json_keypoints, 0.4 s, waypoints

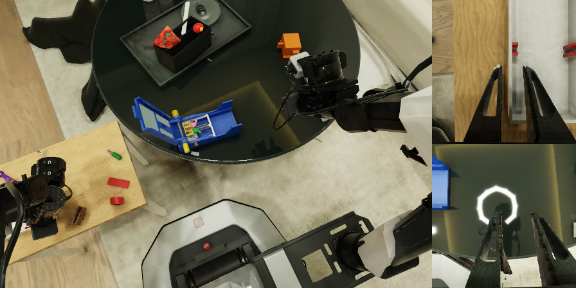R 389 -340 157, 59 -1 -81, -2 -100 0, 25. L 373 384 29, 2 65 -76, 100 0 2, 20. Camera 157 -33 742, 31 -13 -94, -39 -92 0
{"right": {"points": [318.7, -338.0, 253.9, 389.5, -317.5, 156.6, 388.6, -362.0, 156.7]}, "left": {"points": [371.4, 305.7, 120.2, 393.3, 383.6, 29.3, 353.4, 383.7, 28.5]}}

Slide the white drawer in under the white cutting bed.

{"right": {"points": [318.7, -337.9, 253.8, 389.0, -317.4, 156.2, 388.1, -361.6, 156.3]}, "left": {"points": [371.0, 310.0, 113.2, 392.7, 388.1, 22.4, 351.7, 388.0, 21.8]}}
